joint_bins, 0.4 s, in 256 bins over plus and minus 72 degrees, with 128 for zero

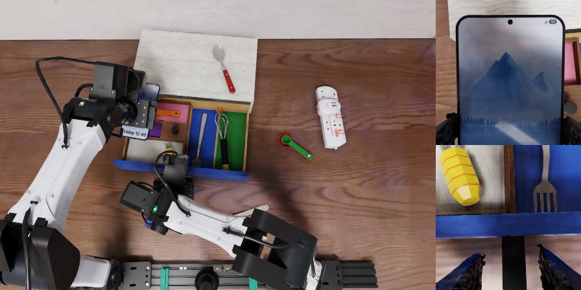R joints 67 113 74 -37 33 67, 252 79 59, 58 -6 -81, -10 -100 0, 40. L joints -11 97 80 -45 2 1, 414 176 167, 47 -10 -88, -20 -98 0, 75. Camera 75 -21 866, 32 -1 -95, -1 -100 1

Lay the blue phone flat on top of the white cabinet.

128 127 127 128 128 128 0 128 128 128 128 128 128 92
